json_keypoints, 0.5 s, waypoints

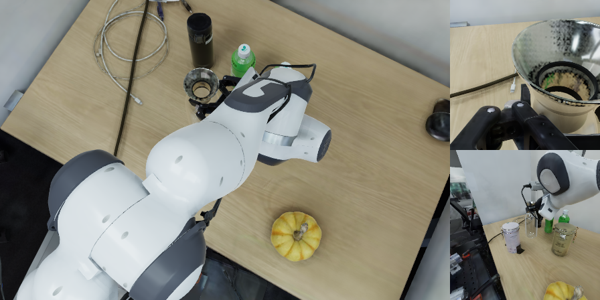R 533 -2 210, 21 88 -43, 97 -24 -2, 58. Camera 181 -193 1230, 23 8 -97, 35 -94 0
{"arm": {"points": [508.0, -107.1, 261.9, 495.7, 7.7, 211.1, 570.8, -11.2, 209.3]}}

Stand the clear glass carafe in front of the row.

{"arm": {"points": [509.8, -107.8, 250.1, 518.5, 2.2, 199.2, 555.0, -7.1, 199.3]}}
